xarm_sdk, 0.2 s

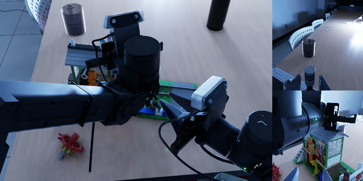R 319 -59 186, 71 70 5, 71 -71 -3, 28. L 481 56 230, 94 33 -3, 33 -94 0, 23. Camera -55 22 601, 70 -2 -72, -3 -100 0
right.set_servo_cartesian([319.0, -58.6, 185.6, -26.4, -86.6, -108.7])
right.set_gripper_position(277)
left.set_servo_cartesian([480.8, 56.5, 229.6, -170.9, -88.3, 10.3])
left.set_gripper_position(222)

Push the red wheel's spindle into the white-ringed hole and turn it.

right.set_servo_cartesian([298.8, -38.9, 175.7, -5.9, -87.3, -126.4])
right.set_gripper_position(283)
left.set_servo_cartesian([463.2, 49.7, 237.3, -187.3, -88.7, 26.4])
left.set_gripper_position(223)
